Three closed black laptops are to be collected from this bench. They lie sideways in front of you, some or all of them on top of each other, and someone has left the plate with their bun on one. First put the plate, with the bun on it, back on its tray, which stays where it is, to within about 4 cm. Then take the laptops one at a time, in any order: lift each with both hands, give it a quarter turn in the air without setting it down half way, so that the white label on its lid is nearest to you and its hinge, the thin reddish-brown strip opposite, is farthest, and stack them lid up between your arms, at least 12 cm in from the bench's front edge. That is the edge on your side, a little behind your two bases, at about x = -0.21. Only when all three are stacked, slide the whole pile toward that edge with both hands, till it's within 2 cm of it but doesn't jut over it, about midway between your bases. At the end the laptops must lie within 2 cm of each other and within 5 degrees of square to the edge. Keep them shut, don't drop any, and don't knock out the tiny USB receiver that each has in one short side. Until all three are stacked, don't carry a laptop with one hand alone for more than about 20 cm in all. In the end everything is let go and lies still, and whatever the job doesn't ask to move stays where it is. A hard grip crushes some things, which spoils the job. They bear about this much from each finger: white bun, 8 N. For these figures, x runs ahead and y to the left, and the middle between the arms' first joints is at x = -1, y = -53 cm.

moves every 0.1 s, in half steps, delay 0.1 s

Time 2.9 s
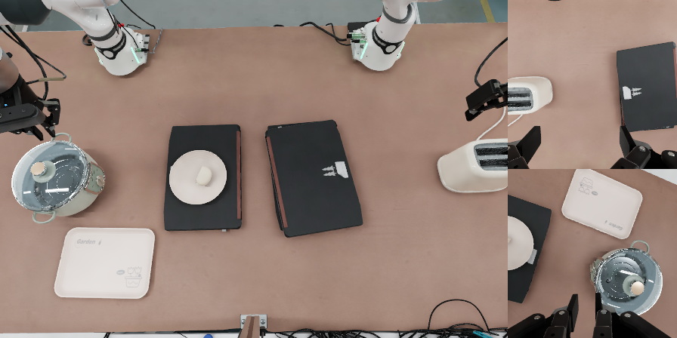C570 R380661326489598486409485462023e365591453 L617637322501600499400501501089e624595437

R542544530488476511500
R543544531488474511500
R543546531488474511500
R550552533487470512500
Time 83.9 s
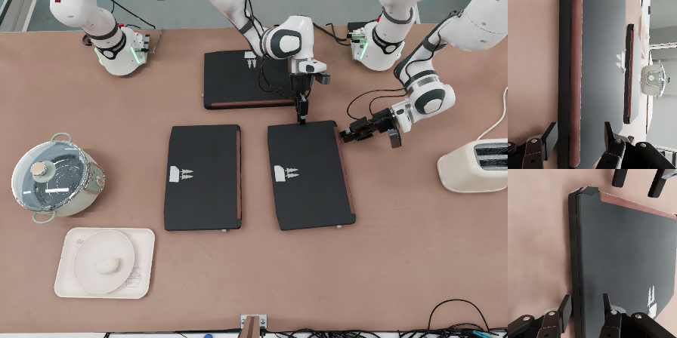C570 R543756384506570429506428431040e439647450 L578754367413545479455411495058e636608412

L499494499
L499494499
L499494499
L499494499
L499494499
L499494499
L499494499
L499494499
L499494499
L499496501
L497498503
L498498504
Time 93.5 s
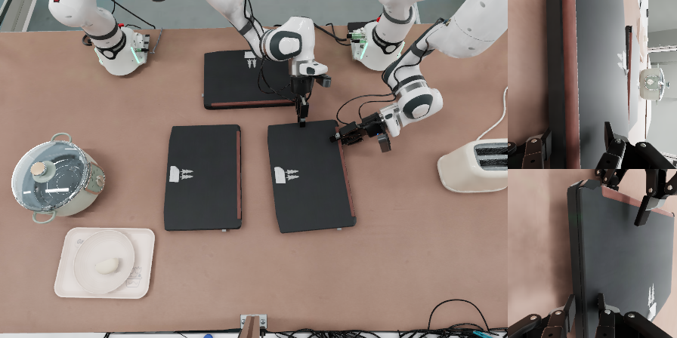C570 R542754380506570429506429430029e438646447 L569755363413544477456410495058e633610409

L480508499499504499460
L470498497498506504460
L469494495498506504460
L469494495498506504460
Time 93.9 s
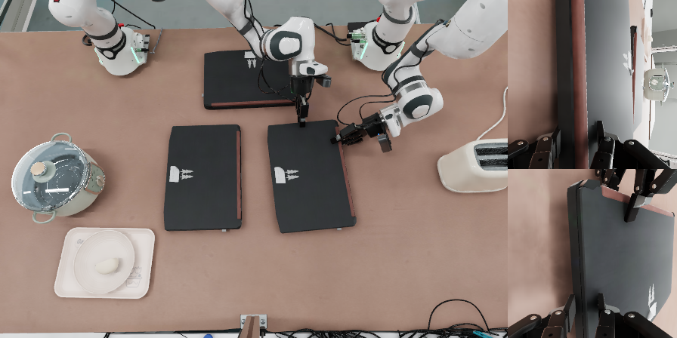C570 R542754380506570429505429430029e438646447 L570757363414546477454411494041e633611408

L469494495498506504460
L469494495498506504490
L469494495498506504490
L469494495498506504490
L469494495498506504490
L469494495498506504490
L469494495498506504490
L469494495498506504490
R504500499 L469494495498506504490
R504498499 L469494495498506504490
R504498499 L469494495498506504490
R504498499 L476482494498506504490
R504498499 L483472493497506505490
R504500499 L482456492497504508490
R504502499 L481440490495504512490
R503500503499500499525 L481428490495504518490
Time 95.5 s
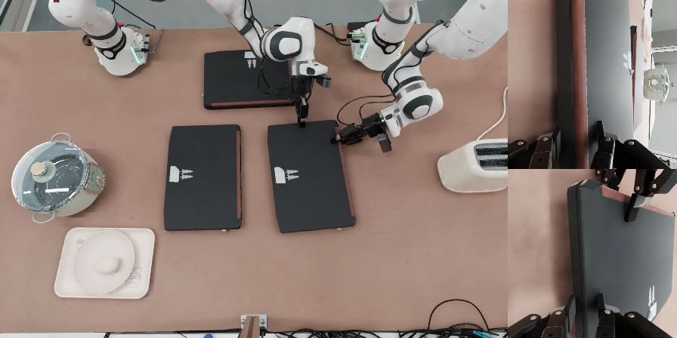C570 R542754380506571429505429430029e438646447 L570757363414546476454411494040e633611408

R502500506500500500525 L481416493494506524490
R498492513500500500525 L479410494494506529490
R485490516498500504518 L479408497494506535463
R457482511498502510515 L490420498495504537467
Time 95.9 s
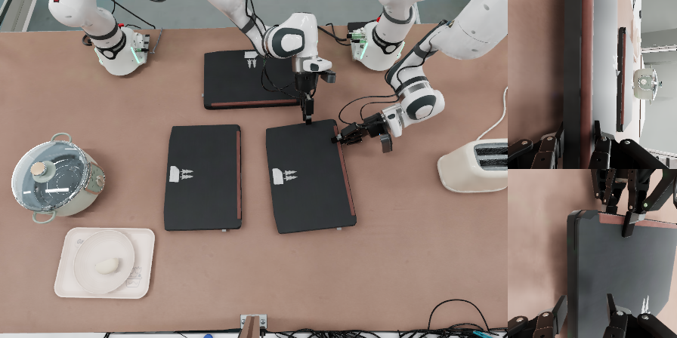C570 R548749382510570430503429430052e438646447 L569753363411539477461408496033e635611408

R439468506499504511510 L497434500496502535468
R425452502499504514509 L499448501500502530470
R409442500497504518500 L500460500501502523471
R399440501499502523500 L500464500503502519472
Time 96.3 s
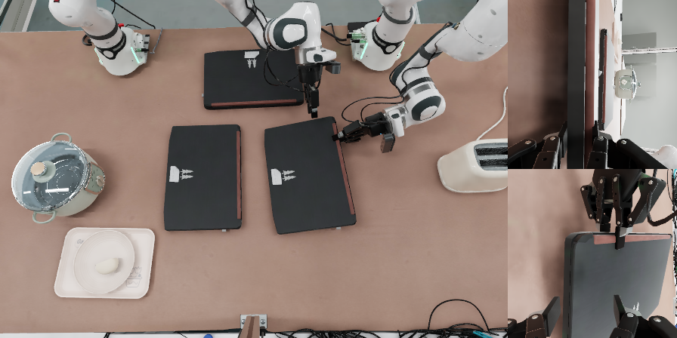C570 R551739382514569429501428430064e436641448 L568748363407527476472404497029e637612407

R388444500495496528500 L500460500507500520472
R380448497495490534500 L500456500510500523490
R376456495492486536500 L501454499513498523490
R369462490490480540500 L503454497517496528490
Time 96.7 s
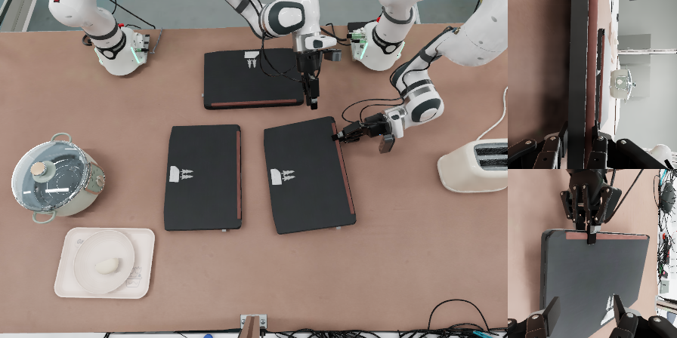C570 R547724381514567428507426433064e431630449 L568748363406524476477403495029e639615405

R364466484489476545500 L504452496522496531490
R373486486493480541500 L504452496521496530490
R370498473493476541500 L506452495522496531490
R368506462493468541500 L507452493523494533490
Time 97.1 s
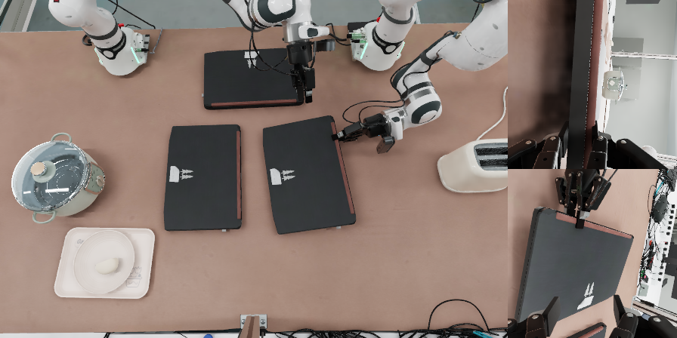C570 R539713379515564425524424440064e423620449 L567747363405518476484402489029e641617403

R366520448495462539500 L507452493525494531490
R361528439498458540500 L509454495524494530490
R358540436501456537500 L509456495518496524490
R360548435502456536500 L510458494514498519490
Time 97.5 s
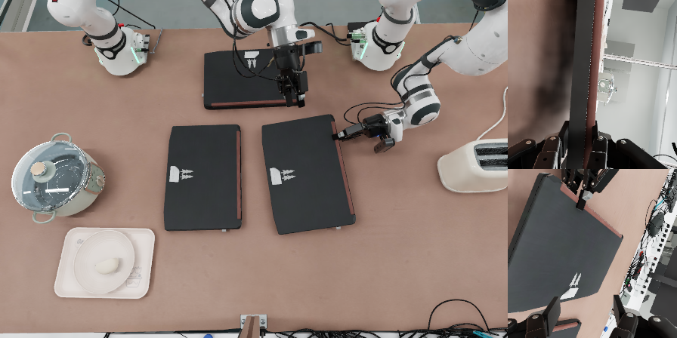C570 R529709369524562425548425453064e415612446 L567746363404511474494402481029e643620401

R379550460502470530500 L510460494512498516490
R383554462504470529500 L510460494512500513490
R391558461504466529500 L509458495512500513490
R401556470504472526500 L509462495508500512490
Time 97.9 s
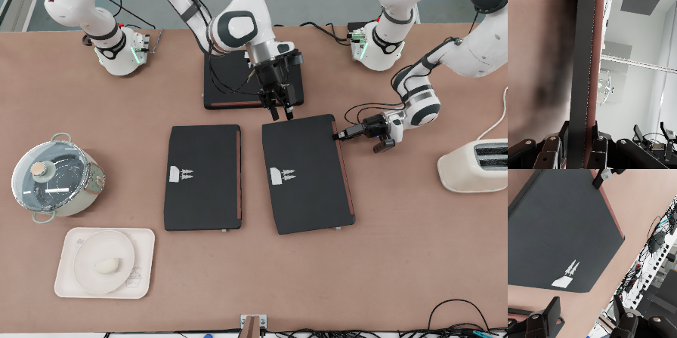C570 R521710360532564430560429463064e409609442 L567745363404509474496402479029e644621400

R396560458504472526500 L507468499505500509490
R395562454504468526500 L504474502
R406560463504474523500 L501478504
R404564454506472524500 L498482504
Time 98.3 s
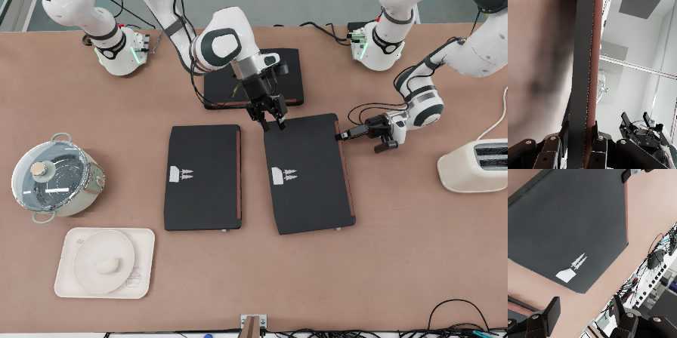C570 R514712352539566436571434475064e406608437 L569743362404506474501403475028e645621401

R407570449506468524500 L495486507
R416572457506472522500 L495488507
R421578444506470519500 L495490507
R432578435506468516500 L494494508
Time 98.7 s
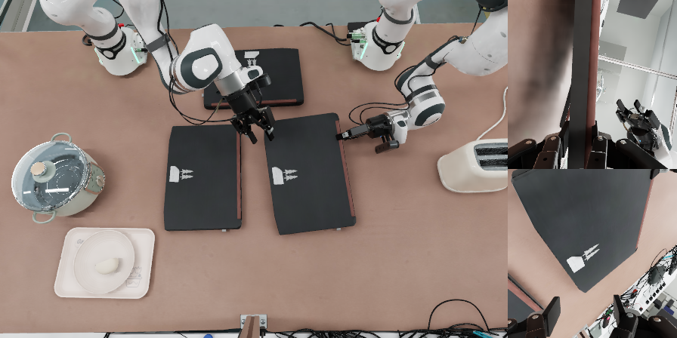C570 R504716343546570445579439489064e404610429 L569741361404505474501403476028e645620402

R445576434506470513500 L494498508
R457580424507472507500 L494500505
R468582419508474503500 L496502504
R478584421510474499500e500586394 L494504502
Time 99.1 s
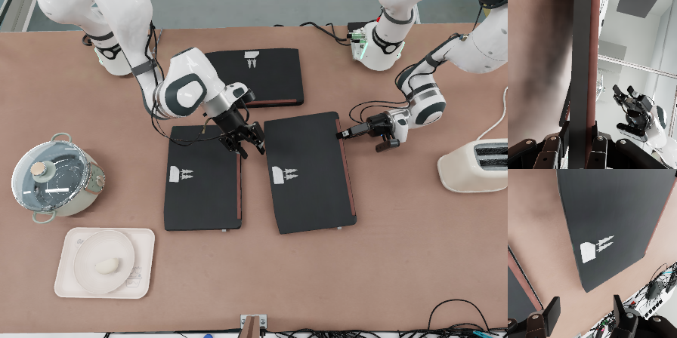C570 R499720332552572454581441500064e403616419 L569740362404505474501403476028e645619402

R502582424512484487500 L494504502
R524584428514492477500 L494504502
R549580438519504467500 L496504501
R557582450521510463500 L496506501
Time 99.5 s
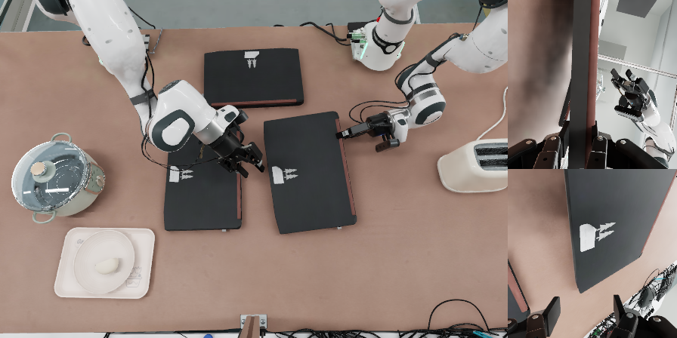C570 R502724319563567461573432503064e401627405 L569740362404505474501403476028e645619402

R542574469517510474500 L496506501
R537580481514508482500e517580461 L496506501
R528580486512508489500e511572467 L497506500
R521576484510508491500 L499506501
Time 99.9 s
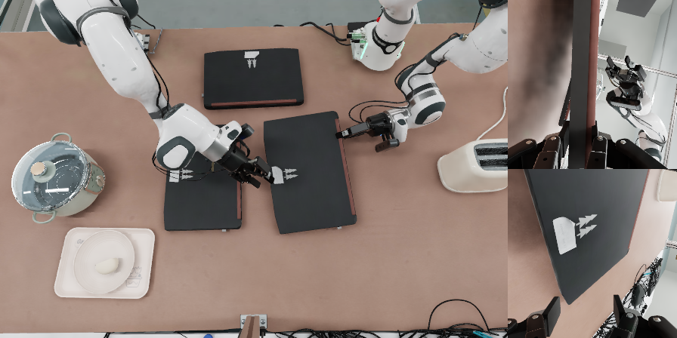C570 R509729315571560463563423497064e403638398 L568740362404505474501403476028e645619402

R511578485509508492500 L500506500
R501572492509506495500 L500506500
R496572498507506499500e497540481 L500506500
R491572502505504503500e494532484 L500506500
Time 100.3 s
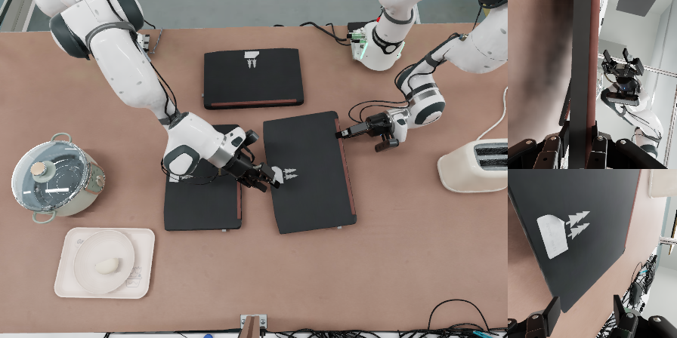C570 R514733312574556463558419494064e403645395 L568740363403505474501403476028e645619402

R490570506507504505500 L500506500
R484576506507506507500 L500506500
R484576503508506509500 L500506500
R487576506506506510500e501524492 L500506500
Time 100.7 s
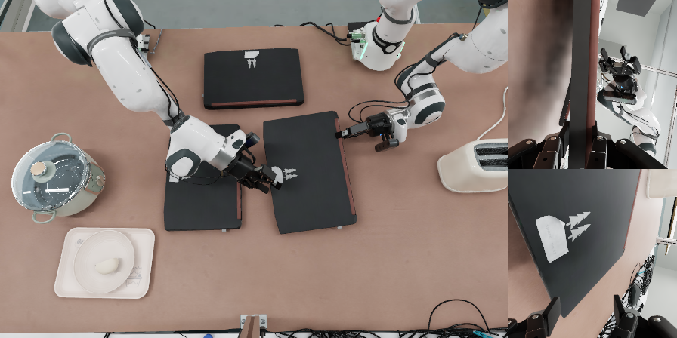C570 R515735312575554463556418494064e403648393 L568740363403505474501403476028e645619402

R488574508505506509500 L500506500
R485568508505504509500 L500506500
R482566510508504509500e498514494 L500506500
R481562512508504509500 L501506499
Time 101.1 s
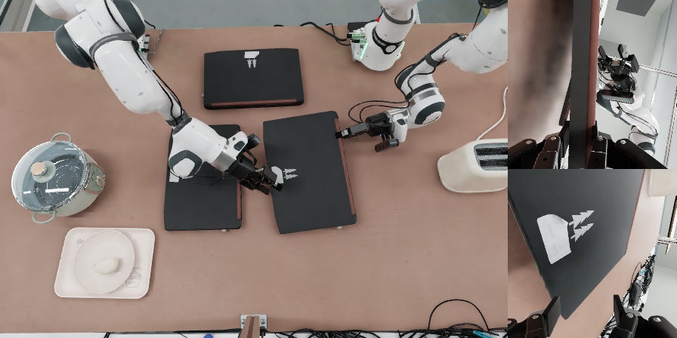C570 R516737312575554462556418495064e403650393 L568740363403505474501403476028e645619402

R478558509508504509500 L501506499
R480560510506504510500 L501506499
R482552510507504507500 L501506499
R487538512505502506500 L501506499
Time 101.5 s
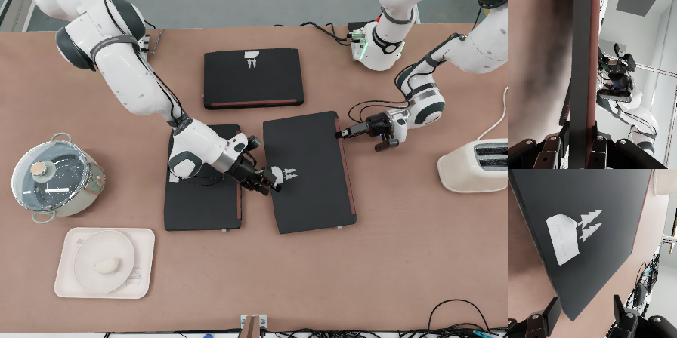C570 R514742312574556463558419492064e403651393 L568740363403505474501403476028e645619402

R491520508 L501504499
R494504505 L501504499
R496494501
R496492501
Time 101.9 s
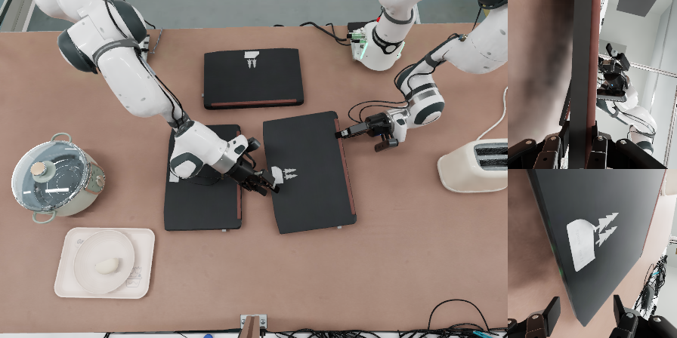C570 R514745313573558463559420491064e403653392 L568741363404505474501403476028e645619402

R494494502
R494494502
R496494504
R497496503
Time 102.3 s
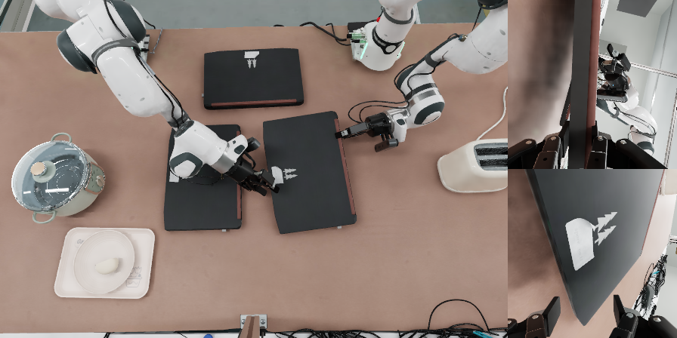C570 R513745313573558463559420491064e403652392 L568741363404506474501403476028e645619402

hold
hold
hold
hold
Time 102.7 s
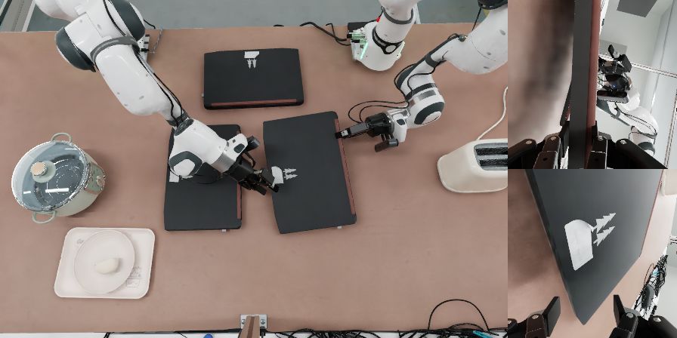C570 R513744313572558463560420491064e403651392 L568741363404506474501403476028e645619402

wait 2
R500506503e499504499
R498522515505498503500e489506491
R496540535512496505500e473510481
R497548551517494507500e454516469
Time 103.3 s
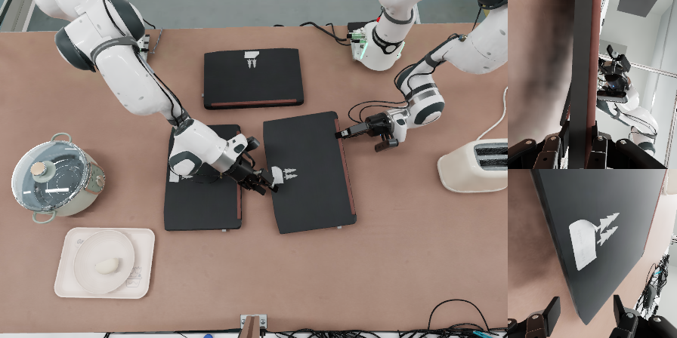C570 R513747315571561464562422490064e401651391 L568741363404506474501403476028e645619402

R496540556520494504500e433520460
R500518551518494503500e416524454
R499486535511494498500e402526453
R498444504502498493500e394524455
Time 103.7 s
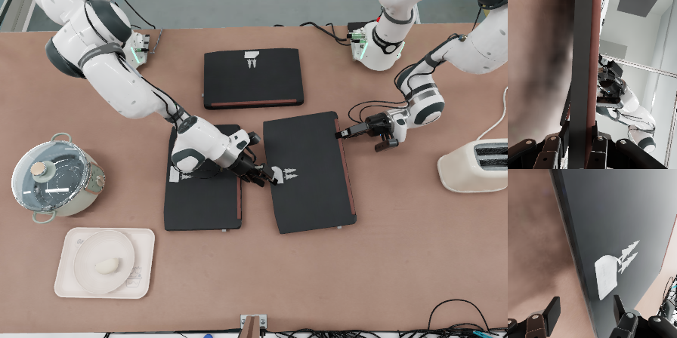C570 R513752324569567472566426486064e394651388 L568741363404506474501403476028e645619402

R492408467497506487500e392522459
R487386437490512485500e397520468
R483380427485514484500e407518476
R480392427488516484500e420516482
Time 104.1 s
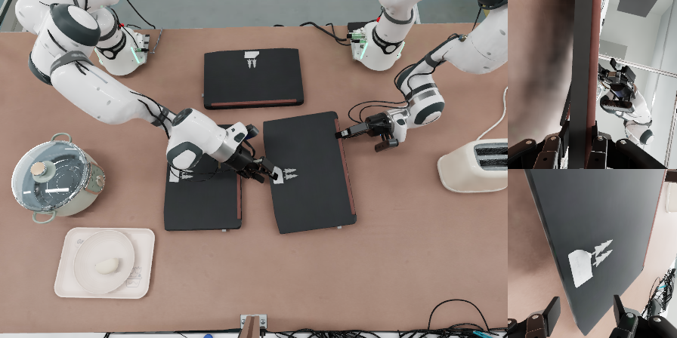C570 R512735321571563468564423492064e378651383 L568741363404506474501403476028e645619402

R480422438492514485500e443518487
R484460455498512489500e465520491
R490488471501510492500
R494502478505508493500
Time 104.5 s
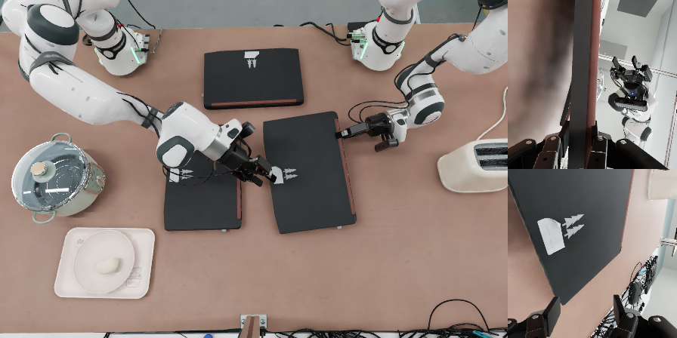C570 R510725315572558463561421495064e371651381 L568741363404506474501403476028e645619402

R494504478505508493500
R493502477505508493500
R493502477505508493500
R493500477503508495500
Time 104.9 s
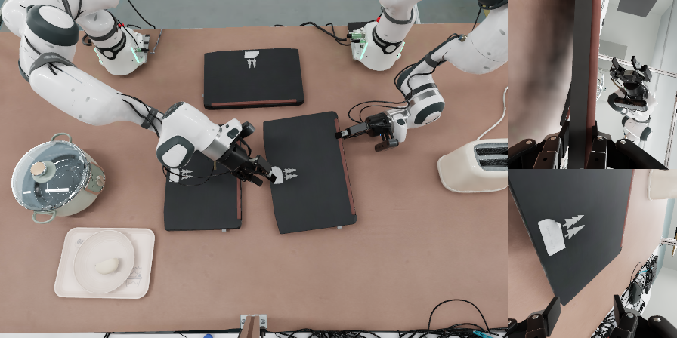C570 R510726316572558463561421493064e370651381 L568741363404506474501403476028e645619402

R497498479500506494500
R501498483
R504498489
R504500496
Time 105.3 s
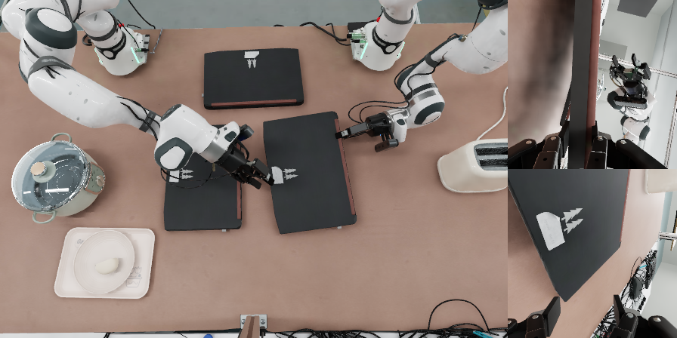C570 R509726313573557461558419491064e369653381 L568741363404506474501403476028e645619402

R504498499
R504498502
hold
hold
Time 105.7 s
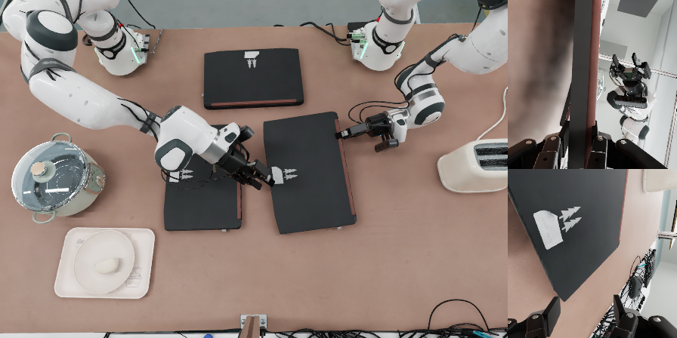C570 R509726313573556461558419491064e369654380 L568741363404506474501403476028e645619402

hold
hold
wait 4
R503524500
R507548502501500499500
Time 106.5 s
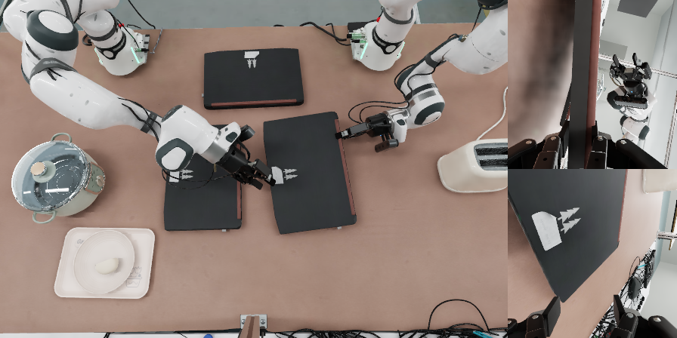C570 R510726313573556461558419491064e370654380 L568741362404506474501403476028e645619402

R514568504
R524582506503502495500
R529588506505502493500
R531588505505502493500
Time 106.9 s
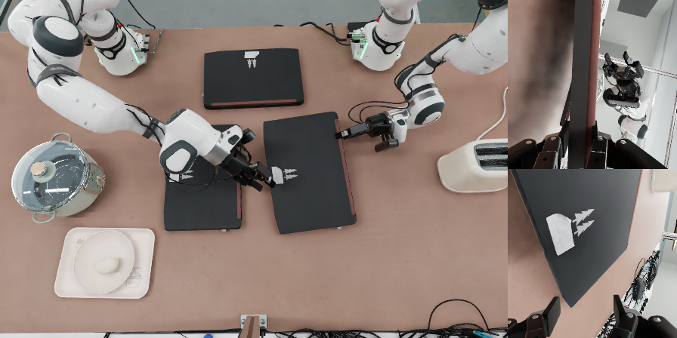C570 R510734314572557460559420492064e372659380 L568741362404506474501403476028e645619402

R531576502503502492500
R528562502503502492500
R528550499503502492500
R529542496505502493500
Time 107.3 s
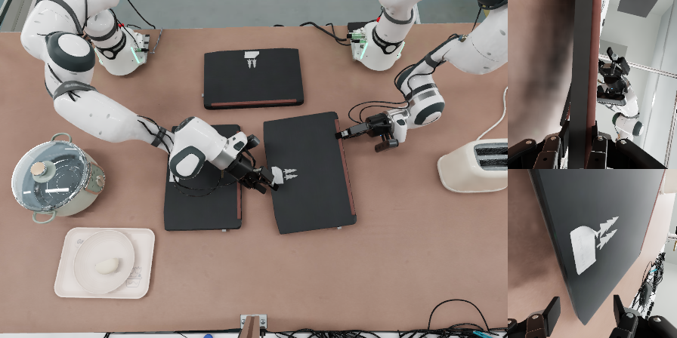C570 R514747315573556460558419491064e375671379 L568741362404506474501403476028e645619402

R535534488503500495500e546542510
R541528486e560536514
R546524483
R549520483
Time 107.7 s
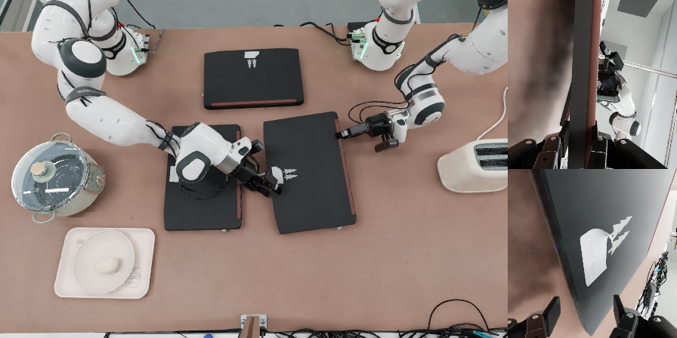C570 R517752313572556460558419490064e380675380 L568741362404506474501403476028e645619402

R551518485
R548518485
R533518489e550534520
R523512496500496494500e534526515
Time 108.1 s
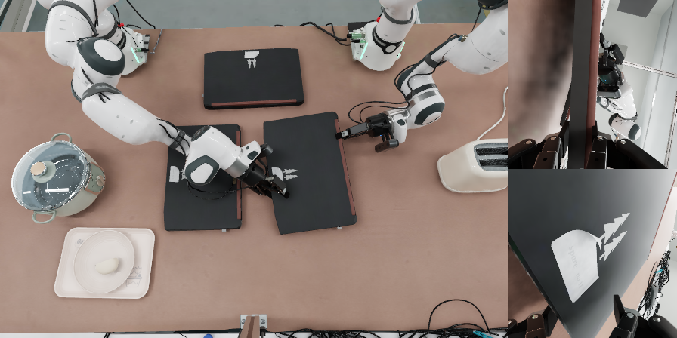C570 R523754310572557460558419489064e389678383 L568741362404506474501403476028e645619402

R513506499500496494500
R507502499500498494500
R503498500502498493460
R501498501502498490460
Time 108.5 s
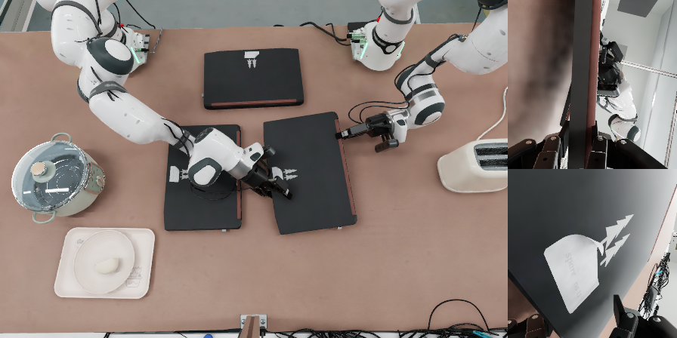C570 R525755310572556460558419490063e392680384 L568741362404506474501403476028e645619402

R499490501501500492460 L499498501497500500490
R501478507498500491460 L497498503494500500490
R501466507492500494460 L497496503489500499490
R501452507489500494460e474480488 L497494503482500500490
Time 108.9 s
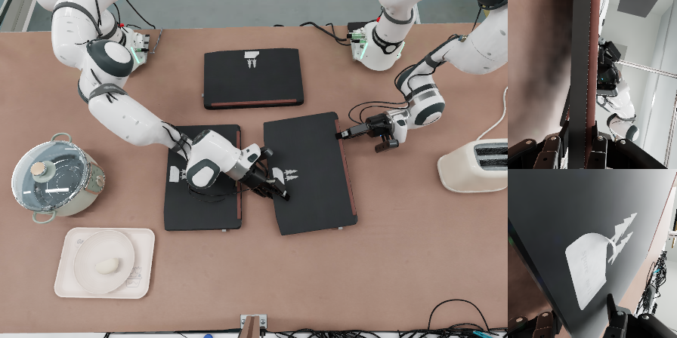C570 R524755310574554459555417490049e391681384 L568741362404505474501403476028e645620402

R502436506486500493460e466474485 L497492503475500498490
R502426506485498495490 L499492501469502498490
R504424504485498495490 L501494501472500498490
R505420506485498498490 L501492501470500497490
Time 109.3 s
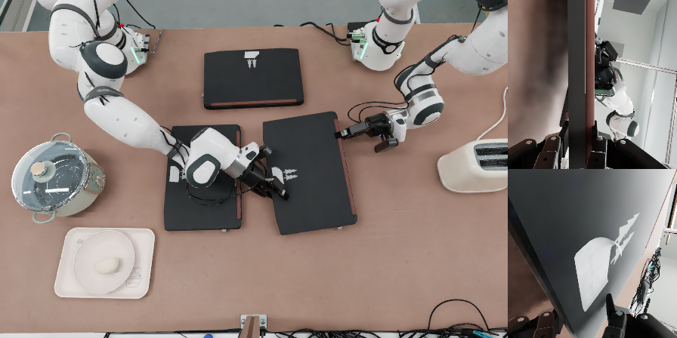C570 R523754309574551456554416493048e389681383 L568740363403504474501402481028e645620401

R505422509485498498490 L503492500472500498490
R505422509486498499490 L504494502472500498490
R506424510486498499490e475450490 L504494502472500498490
R508424512486498499490 L506494500470500497490
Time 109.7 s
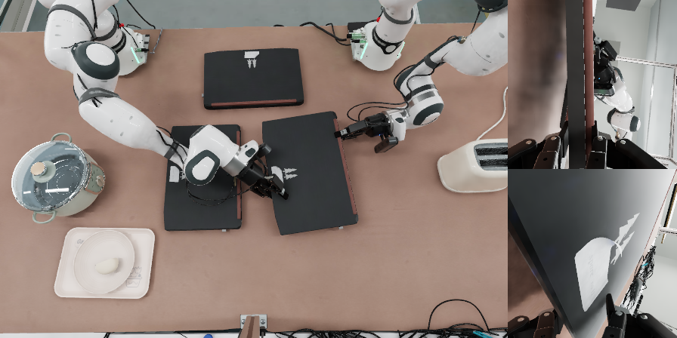C570 R523750309574548453554416498048e386680382 L567740363403502474501401488028e645621401

R508422512484498500490 L506492500470502497490
R508420512484498500490 L507490499469502498490
R508424512484498500490 L506490498469502498490
R506430513486498502490 L506490498472500498490
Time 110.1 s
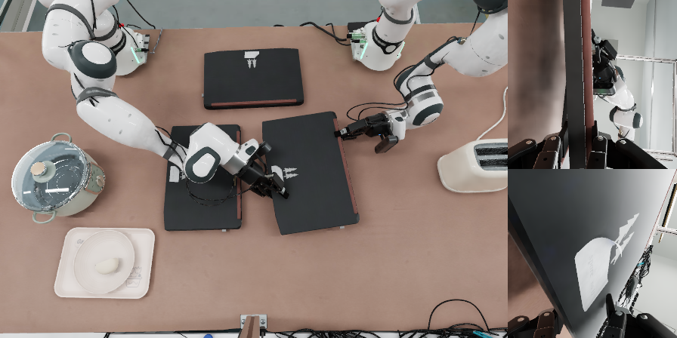C570 R523748309574547451554416502048e385679381 L567740363403501474500400494028e645621401

R506436513489498499490 L504490499475500498490
R508440515490498501490 L504490499477500499490
R508442515492498499490 L506490498477500499490
R506442513492498499490 L506488498480500499490
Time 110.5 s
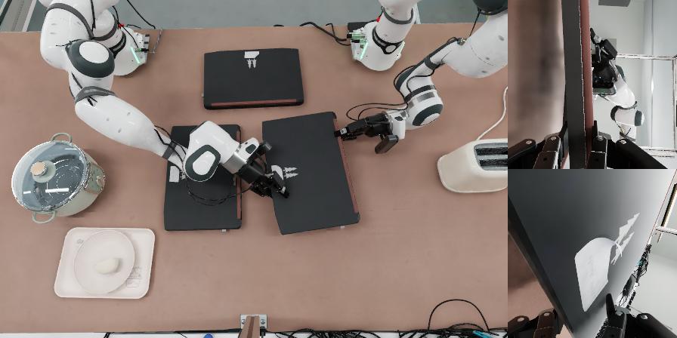C570 R523746309573546450555416503048e384677381 L567740363403501475500400497028e646622400

R508448515494498500490 L506490498480500499490
R506462519 L506494500486500499490
R506480522 L505500503492500497490
R506496522 L504504502
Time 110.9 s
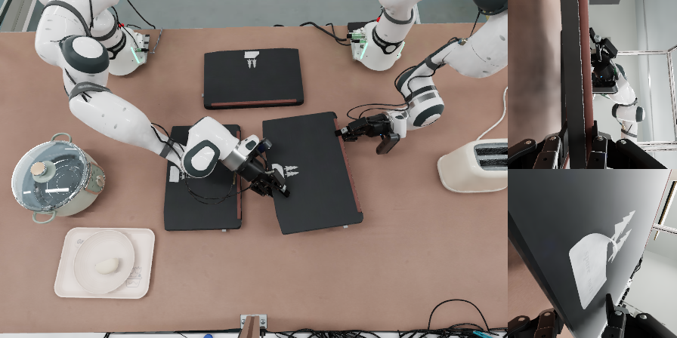C570 R523739308573544448555416506046e382673381 L568738363403498475501400506028e646622401

R506506519 L503508500
R508508515 L503508497
R509508513 L503506497
R508506512 L503506495
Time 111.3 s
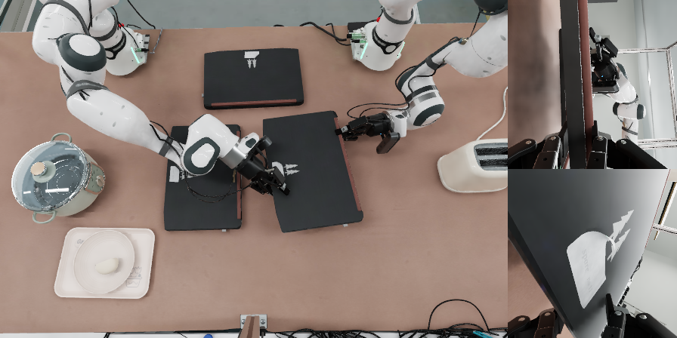C570 R522739309573545448555417505046e381672380 L568738364403498476501400506028e646622401

R509504510 L503504495
R508502509 L502504493
R509500508 L502504493
R509500508 L502502493
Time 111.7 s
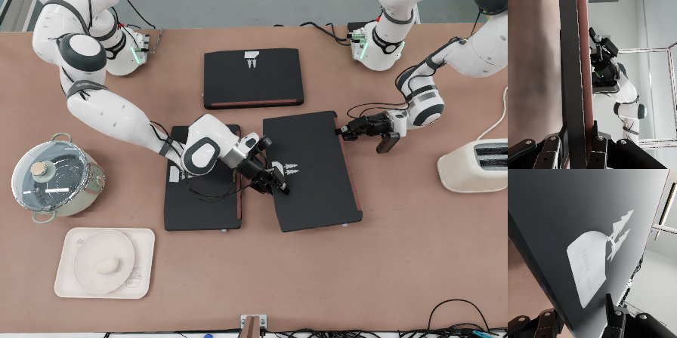C570 R522740309573545448555417505046e382672380 L568739364403498476500400506029e646622401

R509498508 L502500493
R508498506 L502500493
R508498506 L501498492
R508498506 L501498492
R508498506 L501498492
R508498506 L501498492
R508498506 L501498492
R506490516 L499492501501498501490
R501482526499498501490 L495486510
R495474539499502501490 L492482518501502504490
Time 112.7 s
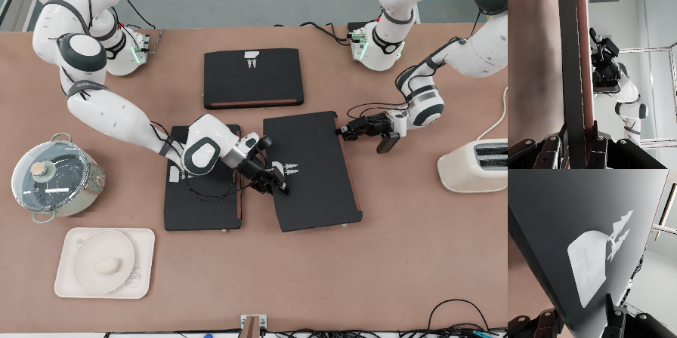C570 R523740310573545449555417505046e381671380 L568739364403499476499400506029e646622401

R487466552498506504490 L491476524502506506490
R476456569497514505490 L491468529501514507490
R466448583497518505490 L491462535501520510490
R461444595497524505490e438406502 L491458538501526510490
